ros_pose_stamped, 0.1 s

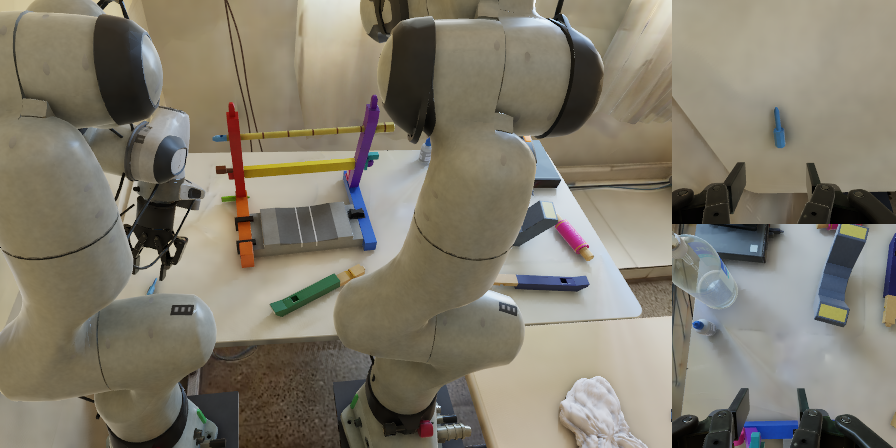R 562 -368 321, -2 -25 -97, -100 -6 3, 43. L 334 265 63, -45 22 -87, -26 -96 -11, 55. Camera -317 -1 922, 66 -13 -74, -12 -99 7
right_pose: {position: {x: 0.5619, y: -0.3682, z: 0.3205}, orientation: {x: 0.723, y: -0.679, z: 0.080, w: 0.096}}
right_gripper: {position: 0.0432}
left_pose: {position: {x: 0.3336, y: 0.2648, z: 0.0628}, orientation: {x: -0.959, y: 0.112, z: 0.246, w: 0.085}}
left_gripper: {position: 0.0547}

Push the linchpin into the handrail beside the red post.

right_pose: {position: {x: 0.5618, y: -0.3683, z: 0.3205}, orientation: {x: 0.723, y: -0.679, z: 0.079, w: 0.096}}
right_gripper: {position: 0.0427}
left_pose: {position: {x: 0.3252, y: 0.2692, z: 0.0390}, orientation: {x: -0.960, y: 0.110, z: 0.243, w: 0.082}}
left_gripper: {position: 0.0550}
